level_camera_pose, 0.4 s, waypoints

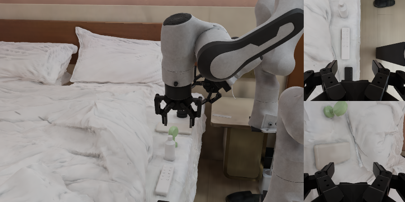R 197 478 1372, -76 63 13, -62 -77 13, 75. L 80 398 896, 5 96 26, 98 0 -20, 68. Camera 734, 0 34 94, 100 0 0
R549620593424563513438423513075 L520600474505596526598500480068

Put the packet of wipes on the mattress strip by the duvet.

done
